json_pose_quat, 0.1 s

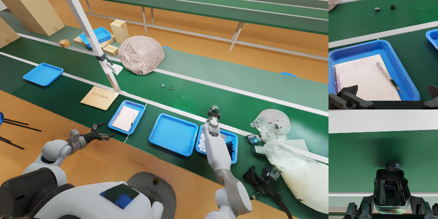R 800 -251 69, 88 -3 -47, 3 100 -1, 51. L 300 360 175, 79 -17 -58, -23 -97 -3, 102. Camera 171 -101 922, 46 23 -86, 42 -91 -2
{"right": {"position": [0.800, -0.251, 0.069], "rotation": [0.515, 0.012, 0.857, -0.013], "gripper": 0.051}, "left": {"position": [0.300, 0.360, 0.175], "rotation": [0.041, 0.882, -0.112, 0.456], "gripper": 0.102}}

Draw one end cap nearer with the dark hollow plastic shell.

{"right": {"position": [0.778, -0.248, 0.069], "rotation": [0.515, 0.012, 0.857, -0.009], "gripper": 0.025}}
